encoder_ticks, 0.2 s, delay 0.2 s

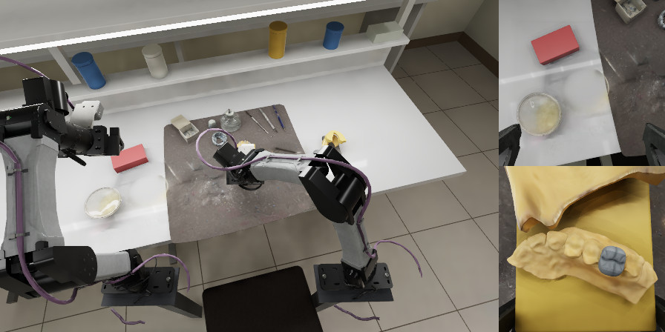R joints 51 118 79 -31 23 47, 336 -1 48, 50 0 -86, 0 -100 -1, 70. L joints 13 74 91 -79 6 11, 274 358 306, 47 0 -88, 2 -100 0, 90. Camera -150 -22 861, 54 1 -84, -1 -100 -2
2624,3388,2944,1699,2307,2581,70,2201,2894,3088,1144,2115,2172,90

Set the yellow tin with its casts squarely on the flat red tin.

2624,3392,2930,1712,2302,2576,28,2201,2894,3088,1144,2115,2172,90
